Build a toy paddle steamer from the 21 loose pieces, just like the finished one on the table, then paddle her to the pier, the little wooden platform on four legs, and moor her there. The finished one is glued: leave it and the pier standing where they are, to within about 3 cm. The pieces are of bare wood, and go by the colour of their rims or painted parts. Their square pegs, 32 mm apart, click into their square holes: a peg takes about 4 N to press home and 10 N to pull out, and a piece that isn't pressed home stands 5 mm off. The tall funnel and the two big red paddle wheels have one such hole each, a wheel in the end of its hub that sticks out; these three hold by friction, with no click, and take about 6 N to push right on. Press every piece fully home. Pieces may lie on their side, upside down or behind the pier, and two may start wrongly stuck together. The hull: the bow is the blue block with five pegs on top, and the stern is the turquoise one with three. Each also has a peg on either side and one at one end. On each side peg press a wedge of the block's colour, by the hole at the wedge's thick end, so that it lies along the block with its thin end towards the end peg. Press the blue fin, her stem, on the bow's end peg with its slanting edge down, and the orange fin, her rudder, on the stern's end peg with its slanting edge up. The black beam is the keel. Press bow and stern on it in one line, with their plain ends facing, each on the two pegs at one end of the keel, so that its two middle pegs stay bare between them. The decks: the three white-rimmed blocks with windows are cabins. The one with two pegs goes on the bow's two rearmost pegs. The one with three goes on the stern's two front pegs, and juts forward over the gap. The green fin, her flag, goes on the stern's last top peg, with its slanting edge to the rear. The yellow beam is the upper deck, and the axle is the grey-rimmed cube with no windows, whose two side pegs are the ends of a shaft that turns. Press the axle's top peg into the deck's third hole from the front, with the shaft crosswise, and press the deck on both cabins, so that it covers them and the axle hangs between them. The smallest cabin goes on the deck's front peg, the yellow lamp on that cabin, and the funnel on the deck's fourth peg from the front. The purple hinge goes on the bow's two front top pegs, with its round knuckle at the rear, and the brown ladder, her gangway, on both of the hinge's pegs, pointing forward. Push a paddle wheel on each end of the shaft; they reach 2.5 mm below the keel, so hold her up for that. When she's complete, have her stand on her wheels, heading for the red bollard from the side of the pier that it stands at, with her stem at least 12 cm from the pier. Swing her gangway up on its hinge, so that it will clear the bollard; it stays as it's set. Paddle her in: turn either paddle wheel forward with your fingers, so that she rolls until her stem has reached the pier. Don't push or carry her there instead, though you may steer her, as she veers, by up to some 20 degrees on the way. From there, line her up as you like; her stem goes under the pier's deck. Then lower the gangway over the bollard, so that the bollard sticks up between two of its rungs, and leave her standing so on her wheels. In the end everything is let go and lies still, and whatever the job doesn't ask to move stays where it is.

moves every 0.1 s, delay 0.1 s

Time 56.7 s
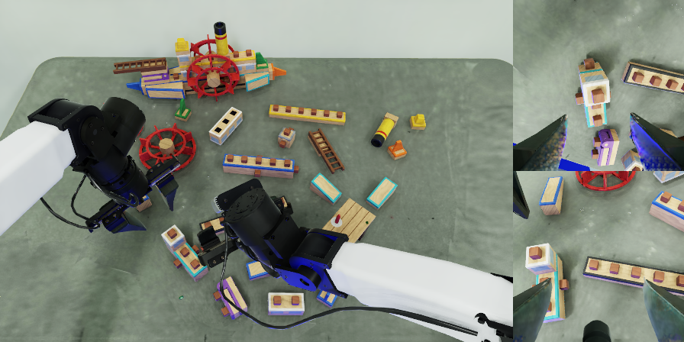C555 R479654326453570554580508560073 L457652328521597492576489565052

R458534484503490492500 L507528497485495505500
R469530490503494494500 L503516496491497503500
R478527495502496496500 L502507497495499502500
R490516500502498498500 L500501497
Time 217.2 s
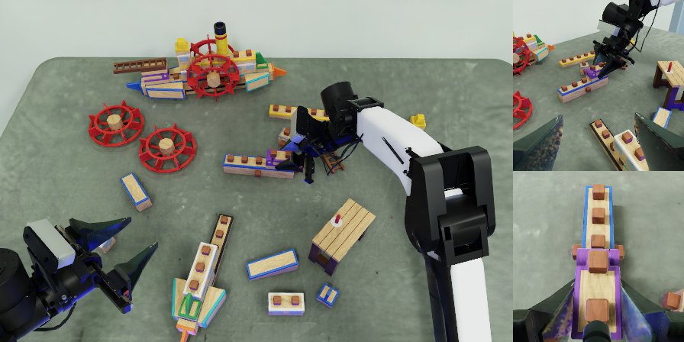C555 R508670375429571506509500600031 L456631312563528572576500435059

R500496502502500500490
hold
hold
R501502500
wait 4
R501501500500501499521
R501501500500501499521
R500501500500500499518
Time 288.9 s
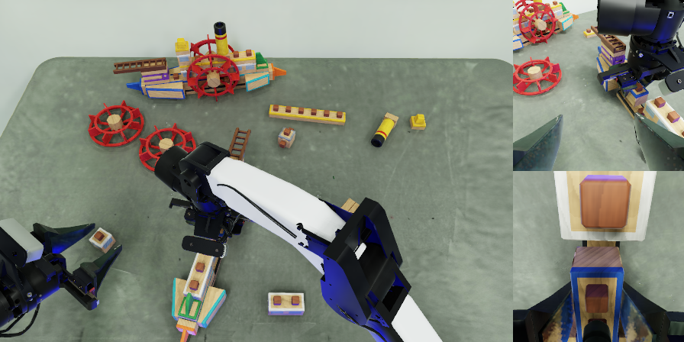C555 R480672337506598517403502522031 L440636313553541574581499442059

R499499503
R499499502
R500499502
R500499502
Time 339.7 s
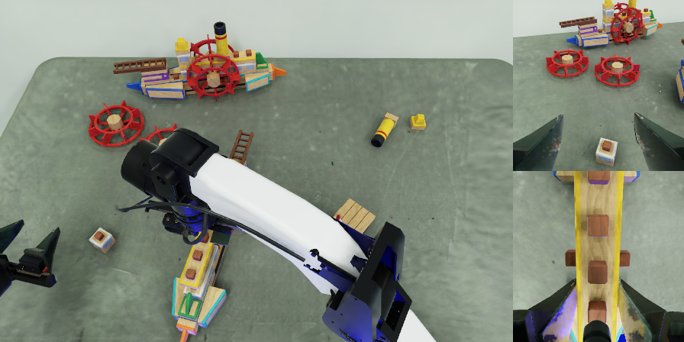C555 R477651321503599511597500476031 L414634316519537591598499480058

hold
R499501499
R499502499
R499502499
R499501500
R500501500
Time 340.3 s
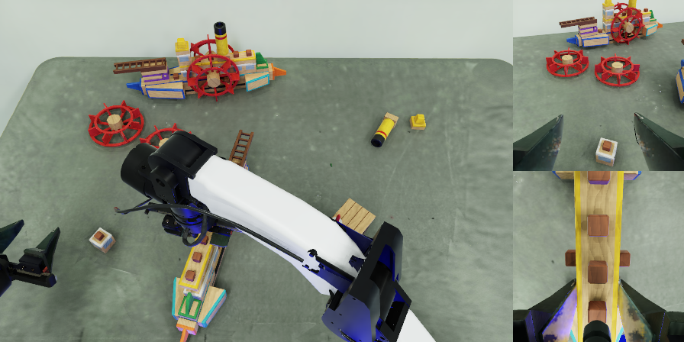C555 R477652320503599511597499476031 L414634316519537591598499480058

R500502500
R500502500
R499502500
R499503500
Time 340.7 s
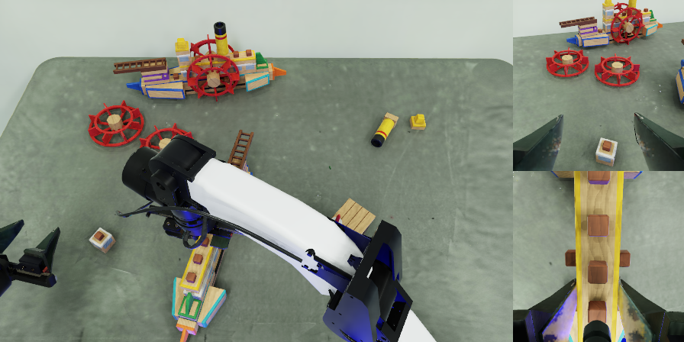C555 R477654320504599511597499476031 L414634316519537591598499480058

R500504500
R500502500
R499501500
hold
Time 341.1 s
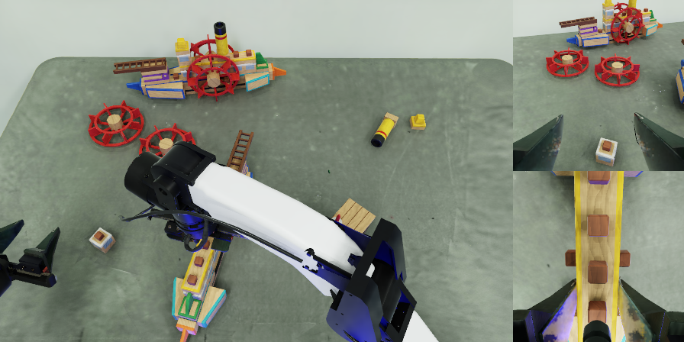C555 R477657320504599511597499476031 L414634316519537591598499480058

R500498500
R500497500
R500497499
R500497500
R500498500
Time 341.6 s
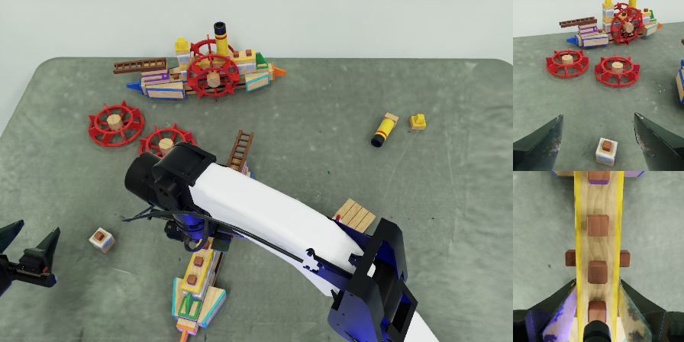C555 R477656320503599511597500476031 L414634316519537591598499480058

hold
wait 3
R501500500
R501501500
R501502500
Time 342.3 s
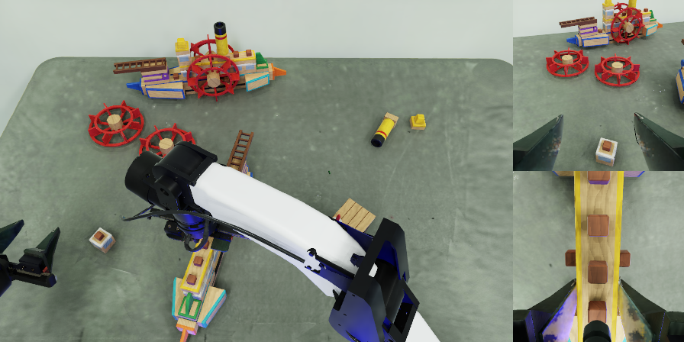C555 R477656320503599511597500476031 L414634316519537591598499480058

R500503500
R500504500
R500505500
R500504500
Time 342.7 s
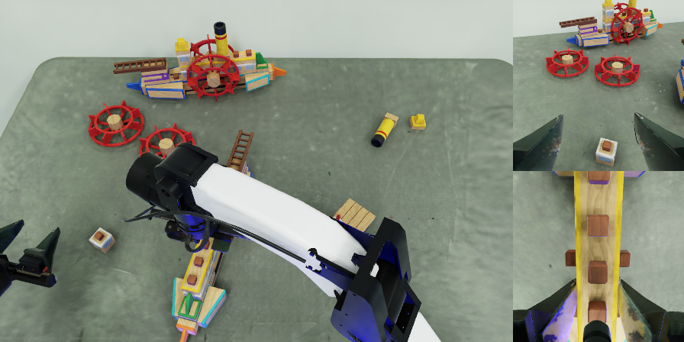C555 R477657320503599511597500476031 L414634316519537591598499480058

R500502500
R500502499
hold
hold
hold
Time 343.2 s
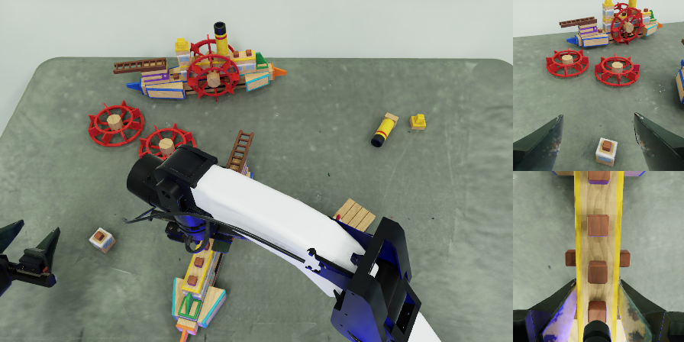C555 R477658320503599511597500476031 L414634316519537591598499480058

hold
R502506498499500499490
R503511496497500497490
R505520493494500495490
R507528490492500493490
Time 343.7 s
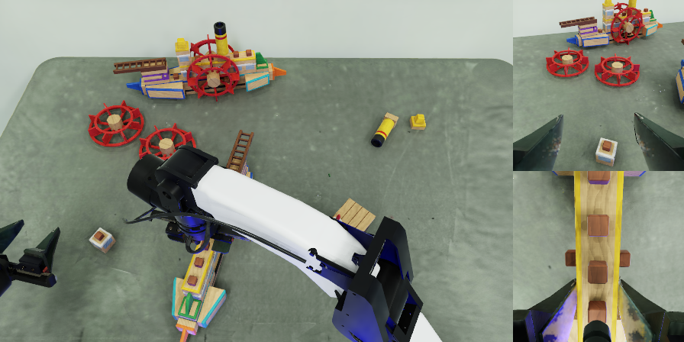C555 R477658321502599511597500476031 L414634316519537591598499480058

R507530489492500493490
R508533488492500493490
R508532488492500493490
R508532488492500493490
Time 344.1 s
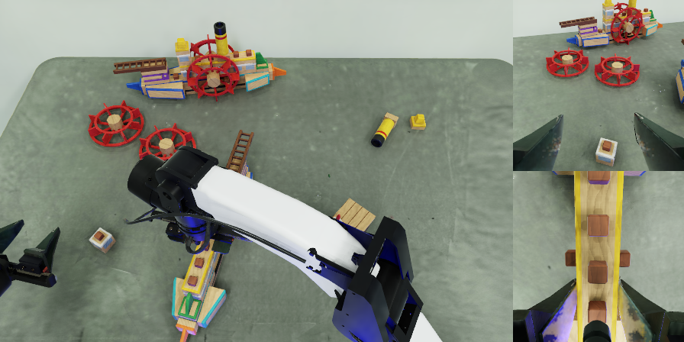C555 R477658320502599512597501476031 L414634316519537591598499480058

R504514495496500497490
R500496501501500501490
R500500500
R501505499
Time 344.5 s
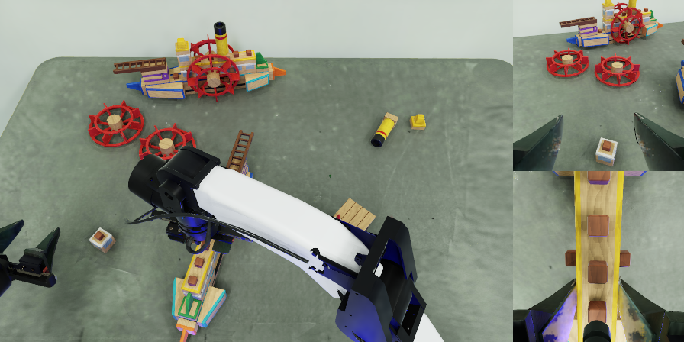C555 R477658321501599512597502476031 L414634316519537591598499480058

R501506499
R501506499
R501506499
R501506499
R501505499
R501505499
R501504499
R501504499
R501504499
R501504499
R501505499
R501505499
R501504499
R500504499
R501504499499500498490
R501504498498500497490
R504514494495500495490
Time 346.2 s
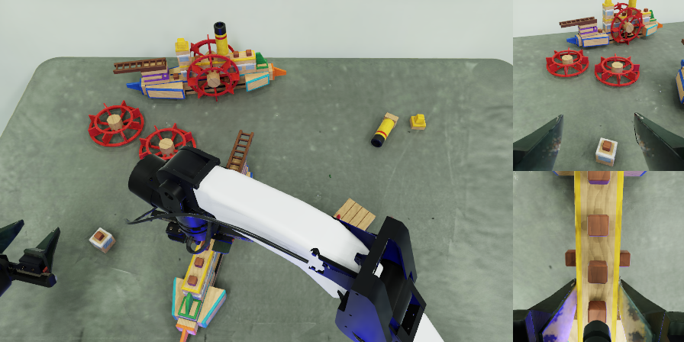C555 R477658321502599512597501476031 L414634316519537591598499480058

R506524491492500494490
R509531488492500494490
R511537484492500493490
R509534485491500491490
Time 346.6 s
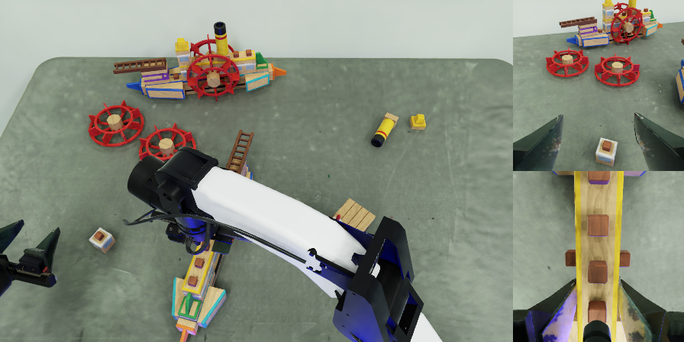C555 R477660320502599513597501476031 L414634316519537591598499480058

R507530487489500490490
R509530486488500492490
R510531485489500494490
R505512492495500499490
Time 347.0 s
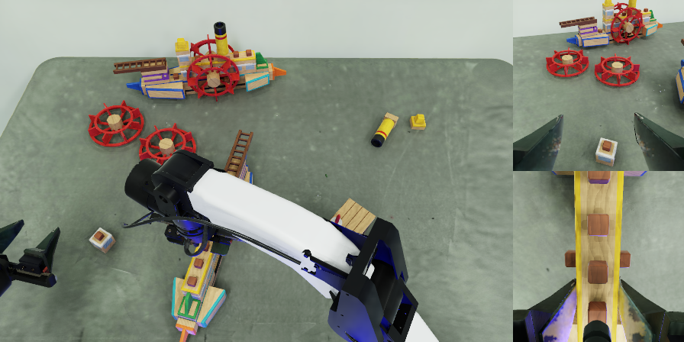C555 R476660321504599513597499476031 L414634316519537591598499480058

R499493499500500503490
R499496499
hold
R501500498
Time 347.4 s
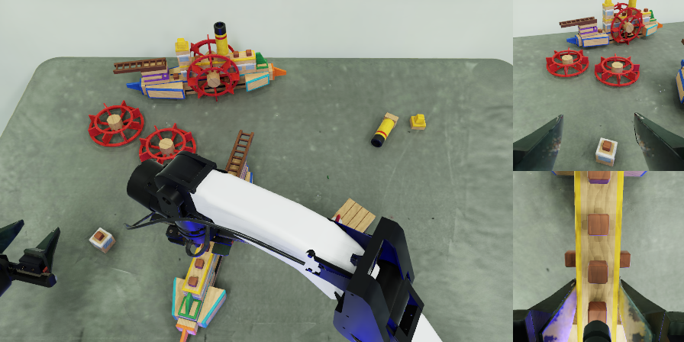C555 R477660320503599513597500476031 L414634316519537591598499480058

R501501498
R501501498
R500501498
R500500498
R500500497
R500500497
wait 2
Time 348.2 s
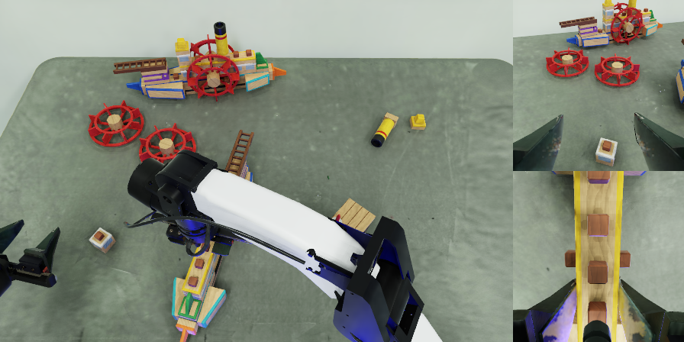C555 R477660320503599512597500476031 L414634316519537591598499480058

hold
R501500499499500499521
R501500499499500499521
R501500500500500500518
R498494508505500502500
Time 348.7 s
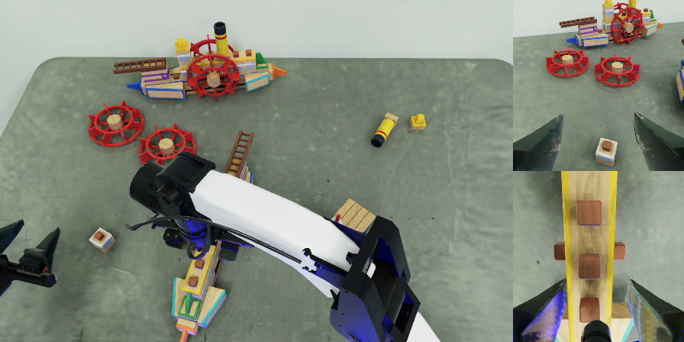C555 R478662318506600506597496476050 L414634316519537591598499480058

R496493509505500502500
R498493507504500501500
R499497504
R500489502 L499507505495502508500
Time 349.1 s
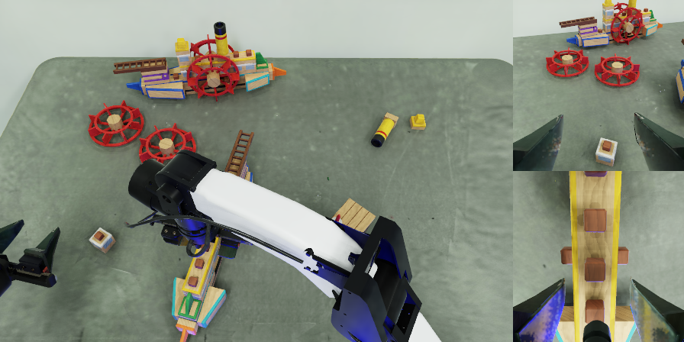C555 R477660320504599510597499476051 L414634316519537591598499480058

R499477501 L498515510489505515500
R505471501500499501500 L497524512484509524500
R510471501499497501500 L497528512482512530500
R519467508500494505508 L498530510481516533500
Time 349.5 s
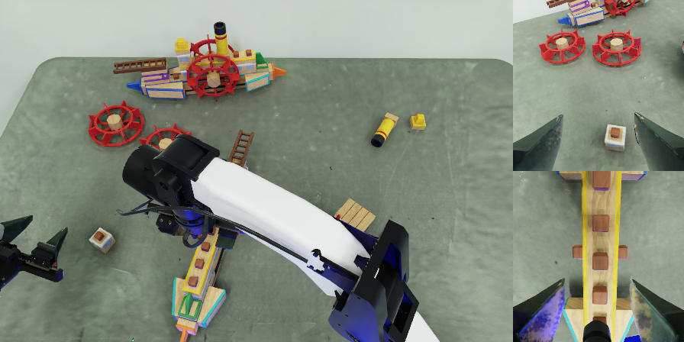C555 R477650321501599512597502477051 L415642320518557581593518467058

R526462514502492510508 L499530508480518534500
R532462517505489513506 L500529506480521534500
R532465516507487515500 L501527504481523534500
R534469511509485515500 L501524503482524532500
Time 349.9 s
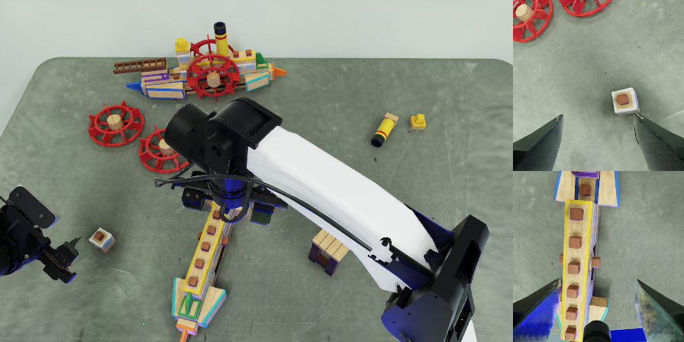C555 R490637326487598516598515488059 L415652323508580559567540437058

R535472508511485515500 L502522502482525531500
R536475504514485514500 L502519502483527531500
R536478501516485513500 L503517502483528531500
R535482497519485511500 L503514502483528530500
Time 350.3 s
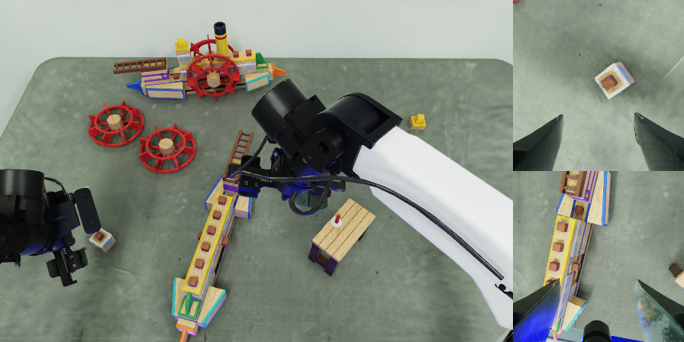C555 R507628328468591526595531506059 L417659325491591540524541412058

R534486494520485510500 L503512502483528529500
R533490490522485508500 L504510502483529529500
R532493489524485507500 L505508503483529528500
R529498487526486505500 L505507503485527526500
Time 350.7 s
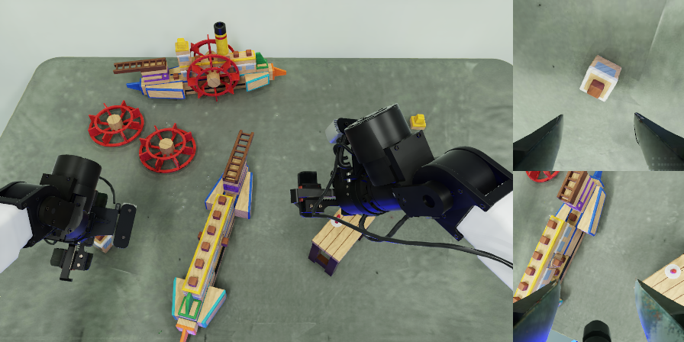C555 R521627324457581539590535526059 L418663326473592529484525405058

R527501486527486503500 L504506503486525523500
R523505485529487501500 L502509502489518518500
R521508485530488499500 L500512502492513513500
R517510487528489498500 L499508500496507507500
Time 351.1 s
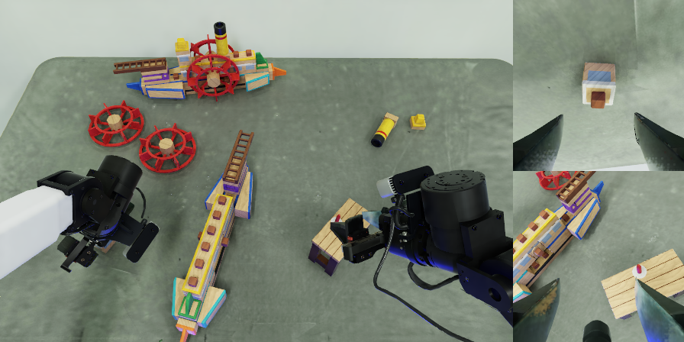C555 R535633317449564558584523549059 L420666328457587525453501412058

R514510490527490497500 L499503500498503503500
R508508492523491496500 L499501499
R505505494520493496500 L499501498
R501498497513495498500 L499501498
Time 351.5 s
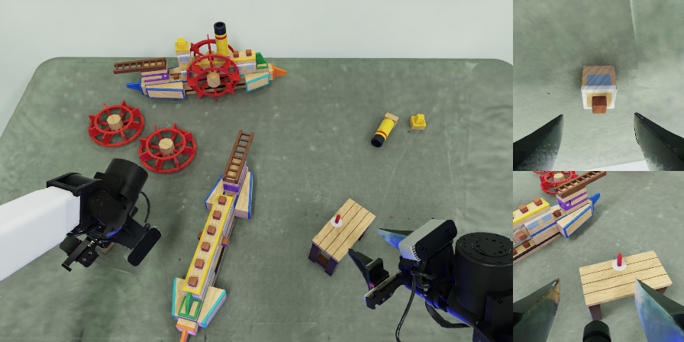C555 R541639313447550569581504559059 L420667329456586525451501413058

R498494499507496500500 L499502498
R496492500504497502500 L499501498
R496493500503497502500
R496493500503497502500
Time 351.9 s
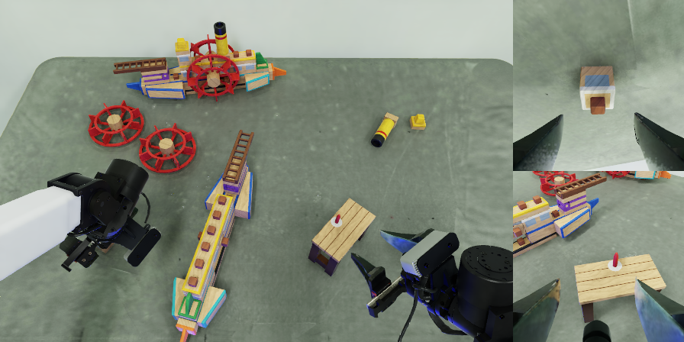C555 R541640313447548570580501560059 L420667328456586524450499413058

R496493499503497501500
R497495499
R498497500
R499498500
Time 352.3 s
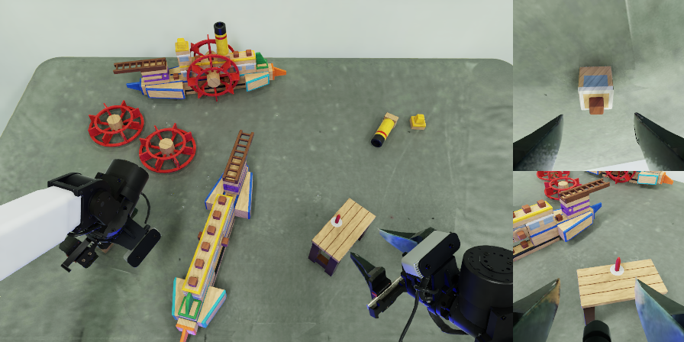C555 R541638313445546570579500562059 L420667328456586524450499413058

hold
hold
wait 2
L498509502500499500500
L497518504501498499500
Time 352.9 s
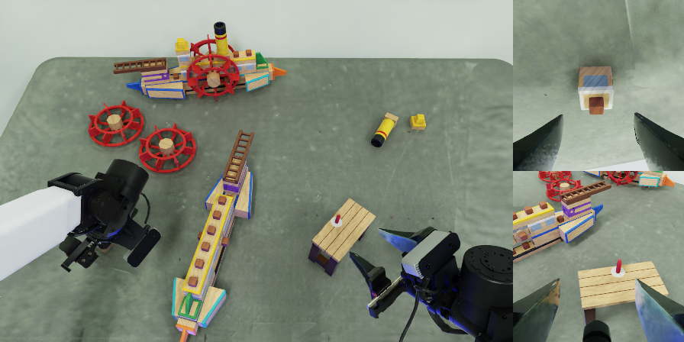C555 R540638313444545570578500562059 L420668328455586524450498413058

L496525505
L496525505
L498520504
L499514503
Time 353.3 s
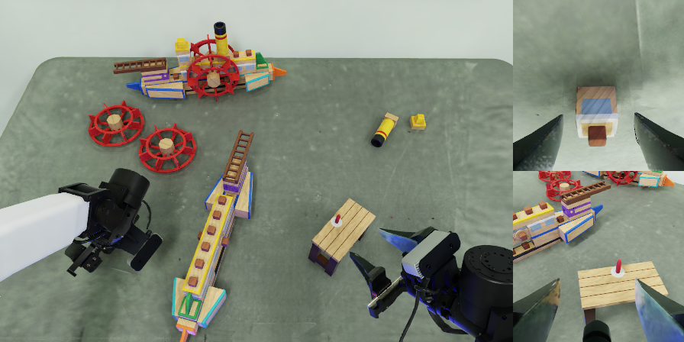C555 R540638313445545570578500562059 L418676329455586524452499412058

L500507503501500499460
L500503501500500499460
L500501500500500499460
L500501500500500499469
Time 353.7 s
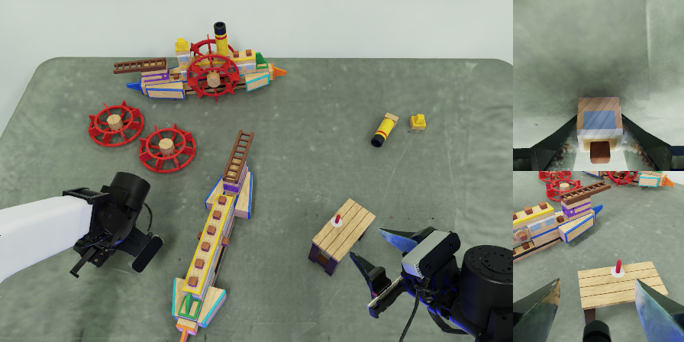C555 R540638313445545570578500562059 L418678330455586524451499413031

L500501500500499499469
L500501500500499499469
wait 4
L503486502500502500490
L505472503500503500490
L519464510499512499490
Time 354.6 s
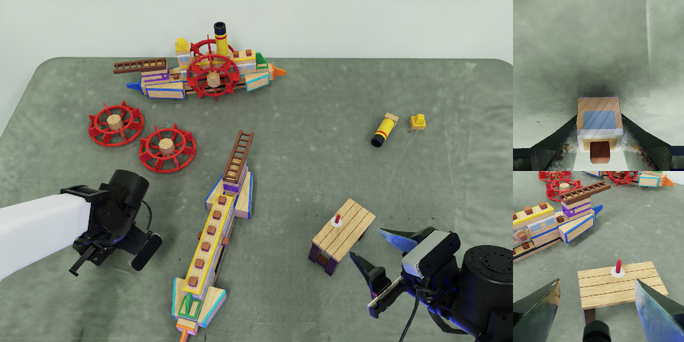C555 R540638313445545570578500562059 L419673331457587525451501413031

L531467514497521499490
L547473518496531499490
L555476519496536500490
L561477517497540500490
